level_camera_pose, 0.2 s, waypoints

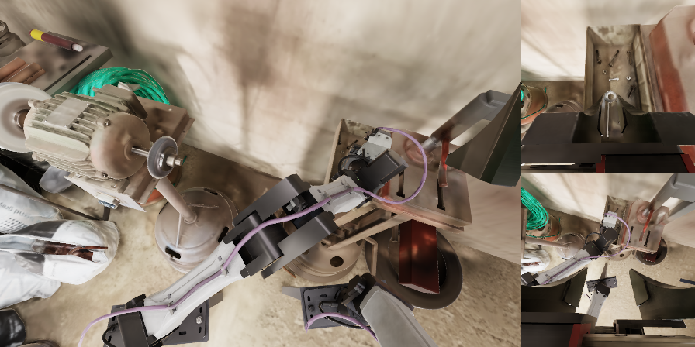R 287 197 127, 8 71 70, 99 1 -12, 87. L 313 561 343, 30 45 84, 94 3 -34, 24. Camera 1552, 3 88 47, 100 -4 0
R572549282508571570599501488087 L578640336530545584594503466024

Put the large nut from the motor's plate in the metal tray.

L579634334529543585594502467006
